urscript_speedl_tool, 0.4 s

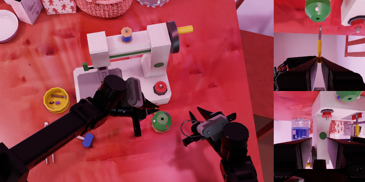R 174 943 300, -43 42 80, -89 -1 -47, 27. L 56 942 310, 85 51 12, -14 1 99, 8. Camera 1106, 0 93 36, 100 0 0

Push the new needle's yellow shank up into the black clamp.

speedl(in_tool([-0.010, 0.194, 0.117, -0.39, -0.23, -0.15]), a=5) # right
rq_move(175) # right
speedl(in_tool([0.104, 0.099, -0.161, -0.91, 0.01, -0.52]), a=5) # left
rq_move(255) # left
